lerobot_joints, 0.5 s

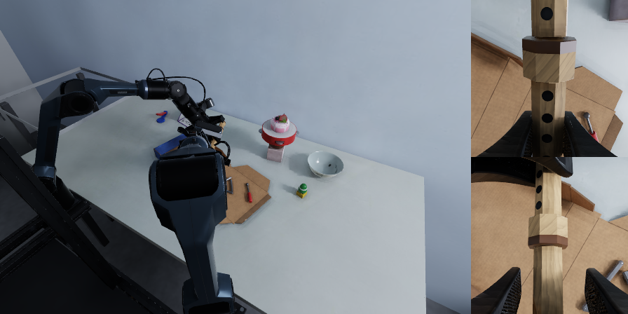R joints 39 96 -56 -19 17 43, 339 -46 125, 56 32 -76, 30 -94 -18, 45. L joints -31 122 -102 -22 50 -36, 431 -10 129, 25 -44 -86, 22 -84 49, 20. Camera -109 -429 657, 63 39 -67, 52 -85 0
{"right_j1.pos": 39.3, "right_j2.pos": 96.2, "right_j3.pos": -56.0, "right_j4.pos": -19.0, "right_j5.pos": 16.6, "right_j6.pos": 42.7, "right_grip.pos": 45, "left_j1.pos": -31.4, "left_j2.pos": 122.2, "left_j3.pos": -102.1, "left_j4.pos": -21.8, "left_j5.pos": 50.2, "left_j6.pos": -35.7, "left_grip.pos": 20}

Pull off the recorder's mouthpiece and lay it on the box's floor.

{"right_j1.pos": 39.3, "right_j2.pos": 96.2, "right_j3.pos": -55.9, "right_j4.pos": -19.1, "right_j5.pos": 16.3, "right_j6.pos": 42.8, "right_grip.pos": 9, "left_j1.pos": -31.5, "left_j2.pos": 122.3, "left_j3.pos": -102.3, "left_j4.pos": -21.7, "left_j5.pos": 50.2, "left_j6.pos": -35.5, "left_grip.pos": 6}
